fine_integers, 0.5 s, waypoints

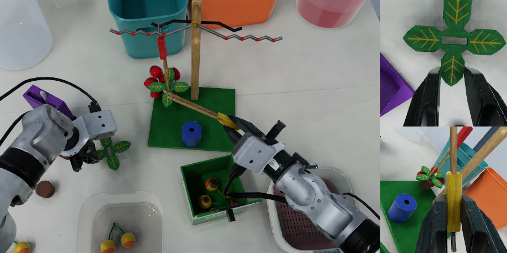R 350 -127 155, 81 57 -12, 52 -61 60, 12. L 360 142 40, 7 -22 -97, -94 -34 1, 22. Camera 80 -32 682, 45 -4 -89, -9 -100 0
34976,-12668,15530,18874,13743,20747,1170,35950,14192,3968,24525,-17100,2768,2210

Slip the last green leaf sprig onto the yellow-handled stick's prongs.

34959,-12676,15509,18889,13739,20746,0,35093,13805,8231,23935,-16074,3655,1564
